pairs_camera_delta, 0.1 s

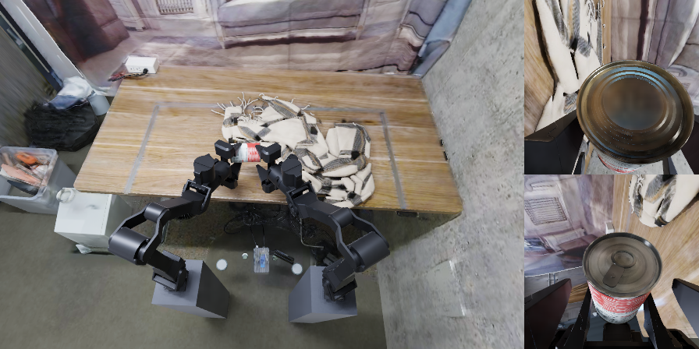R -13 -57 920, -59 -58 57, 2 69 72, 86. L -77 -72 938, 53 -61 58, 0 -69 -72, 62. Camera 942, 0 -50 -87

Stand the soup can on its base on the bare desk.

R: position x=-2 y=-1 z=+1 rotation rx=-0.1 ry=+0.4 rz=+0.0 grip=+1 | L: position x=+1 y=+2 z=-1 rotation rx=+0.3 ry=-0.4 rz=-0.6 grip=-41
